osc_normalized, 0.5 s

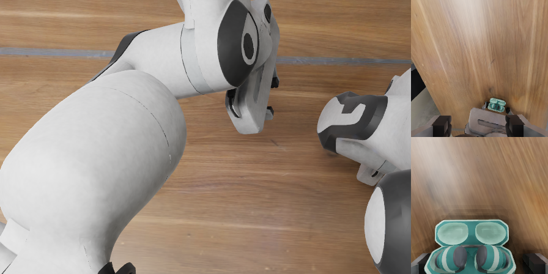R 537 -334 12, 2 3 -100, 91 -42 0, 77. L 541 -104 222, -22 -43 -88, 97 -21 -14, 50. Camera 154 1 1008, 37 0 -93, 0 -100 0

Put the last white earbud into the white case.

[0.005, -0.001, 0.451, 0.000, 0.000, 0.000, -1.00, 0.000, 0.000, 0.000, 0.000, 0.000, 0.000, -0.30]
